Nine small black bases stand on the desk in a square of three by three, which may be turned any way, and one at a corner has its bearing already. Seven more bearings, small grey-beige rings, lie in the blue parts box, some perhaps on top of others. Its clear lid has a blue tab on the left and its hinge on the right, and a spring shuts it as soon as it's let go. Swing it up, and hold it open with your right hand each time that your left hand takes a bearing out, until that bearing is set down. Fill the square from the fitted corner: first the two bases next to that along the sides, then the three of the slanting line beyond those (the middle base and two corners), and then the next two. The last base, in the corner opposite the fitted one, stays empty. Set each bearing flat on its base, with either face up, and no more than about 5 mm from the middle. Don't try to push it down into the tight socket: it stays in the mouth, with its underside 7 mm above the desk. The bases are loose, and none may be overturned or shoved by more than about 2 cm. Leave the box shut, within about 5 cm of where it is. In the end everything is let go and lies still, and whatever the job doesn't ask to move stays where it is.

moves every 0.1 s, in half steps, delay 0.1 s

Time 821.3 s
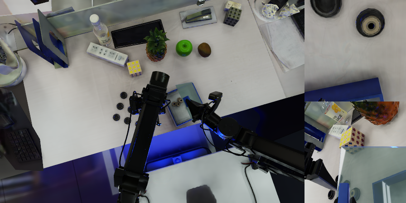C582 R536683277431530565558577526008 L506701272506600502488499599030

R547476523478504544493 L545506508498488497500
R550482524478504544493 L545506508501488497500
R550486524478502544493 L544506506501488497500
R551490525478502544493 L546506510501488497500
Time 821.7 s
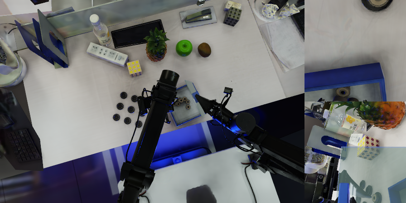C582 R545678281424516563532594515008 L516702274507600502480499598030

R552494524477502542493 L546506510501488497500
R552498524477502542493 L545508508500488496500
R550502524476502541493 L542508507500488496500
R533504515482502528493 L526506505499490498500
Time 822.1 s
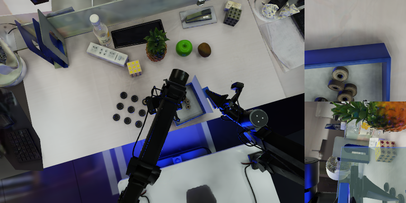C582 R553677284421505562510599505008 L523704276508600503474499597030

R525506510485502521493 L525506503499492498500
R522508510486502520493 L525506503499492498500
R521508511488502519493 L528508504501494497500
R513506506490502511493 L519504500
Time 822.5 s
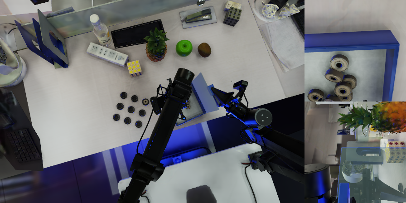C582 R558677287422497562495600499008 L528705277509600503468500595030

R509506504491500508492 L515502502501496497500
R507508503491500505492 L516502504
R507508503491500505493 L519504505499496498500
R507508503491500505493 L520504502499496498500
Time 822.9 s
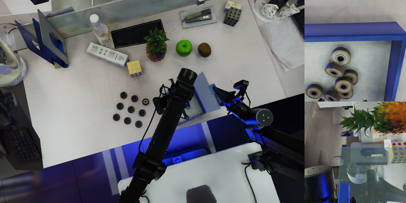C582 R559677287422496563493600497008 L530706278510599504466500594030

R507508503491500505493 L518504498
R505506501491500505493 L516504500499496498500
R504506502493500504493 L509502499
R503506501495500503493 L503500498
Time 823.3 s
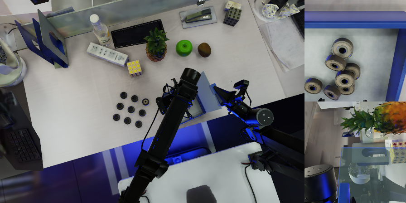C582 R559677288422495563491599496008 L533707279510599504464500593030

R503506501495500503493
R502506499494500501493
R500506500
R500506500
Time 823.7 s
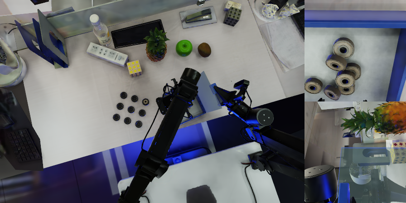C582 R560677288422495563490599496008 L533707279510599504463500593030

R500506500
R500506500
R499506498
R499506498
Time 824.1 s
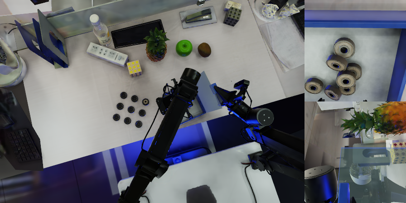C582 R560677288423495563490599495008 L533707278510599503463501593030

R500504500
R500504500
R499504498
R499504498
R499504498
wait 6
L504514502502500499500
L506524506502498496500
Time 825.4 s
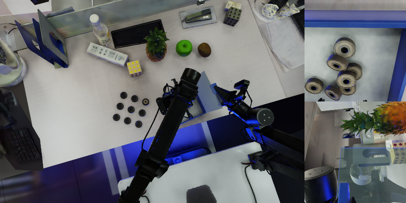C582 R560677288423496563490599494008 L533707278510599503464501593030

L510528508
L508522509
L507516507503498498500
L503518505
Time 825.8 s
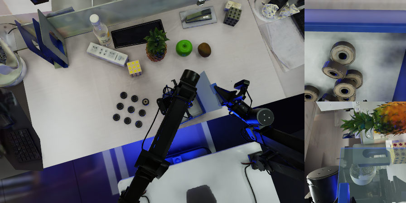C582 R560677288423496563490599494008 L534711279512599504463500593030

L502518503
L502514503
L502512503
L500510504
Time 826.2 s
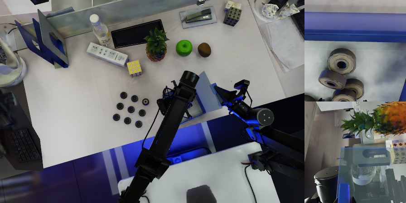C582 R560677288423496563490599494008 L534714279512599505462500593030

L500506504
L499504503
hold
hold
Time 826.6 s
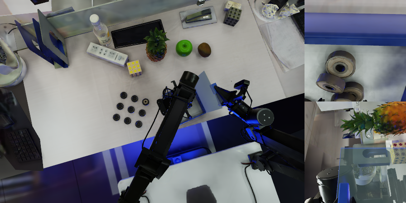C582 R560677288423496563490599494008 L534716279512599505462500593030

hold
hold
hold
L499500503500500500481
L501500502500500500481
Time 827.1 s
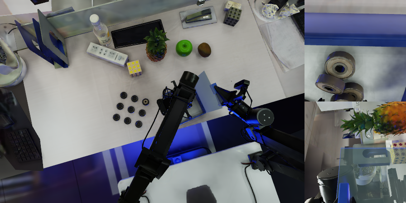C582 R560677288423496563490599494008 L534716279512599505462500593022

L500500500500500500489
L500502500500500500491
L500488500500500500491
L500472500500500500491
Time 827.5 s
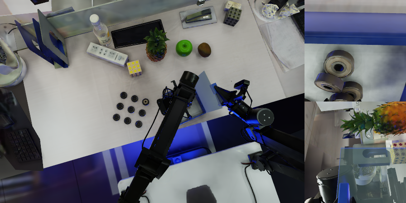C582 R560677288423496563490599494008 L534715279512599505462500593021

L500448500
L499430498
L499454494
L496490490
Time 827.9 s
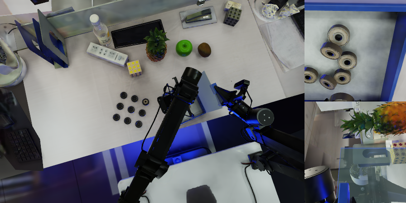C582 R560677288423496563490599494008 L535704280513599507462498593021

L499508491
L501506497
L501506497
L501506497
L502504499
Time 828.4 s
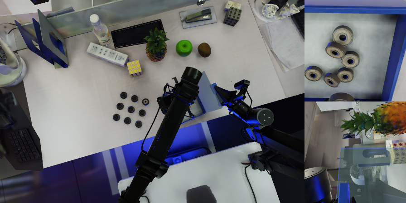C582 R560677288423496563490599494008 L534704280512599506462499593021

L502504499
hold
hold
hold
